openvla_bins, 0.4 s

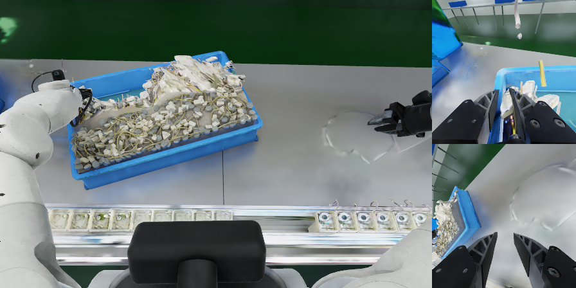R 466 -49 847, -51 10 86, 77 50 40, 29. L -501 -165 997, -34 -22 91, 93 -25 28, 18. Camera 850, 3 -55 -84

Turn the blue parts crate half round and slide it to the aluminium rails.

128 128 128 128 128 128 96 124 129 127 127 126 128 45
